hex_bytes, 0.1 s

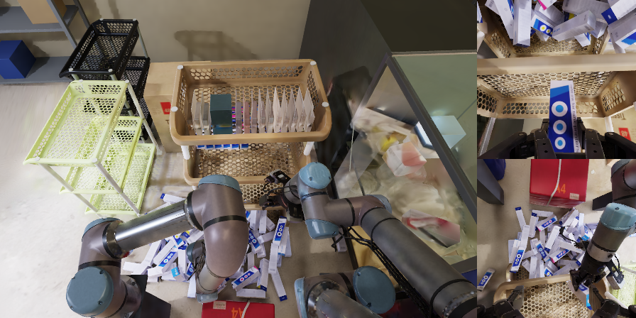R 128 910 399, -25 96 12, -97 -25 -1, 88. L -40 1143 540, 5 47 88, -100 2 5, 40. Camera 1028, 0 83 56, 100 1 0

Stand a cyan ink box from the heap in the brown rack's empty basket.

8008008008008008000007F07FD84D7F17E57F6FF9
